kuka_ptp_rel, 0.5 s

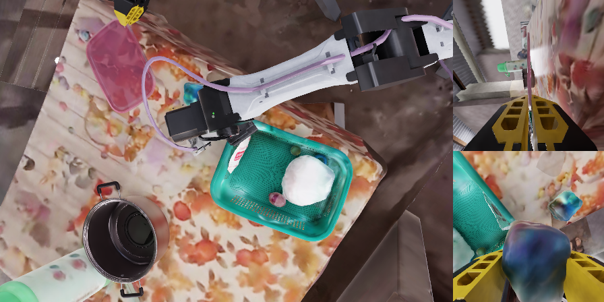R joints 138 132 121 -61 2 -20, -382 125 -94, -21 23 -95, 40 91 13, 63. L joints 121 127 40 79 -63 84, -332 494 -127, -100 -7 -7, 7 -1 -100, 2. Camera -211 -134 696, -28 27 -92, 47 -80 -38

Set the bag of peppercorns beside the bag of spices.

R: PTP_REL {A1 -7.27, A2 4.35, A3 2.68, A4 2.20, A5 -8.93, A6 -37.21}
R: GRIP(52.2)
L: GRIP(0.0)
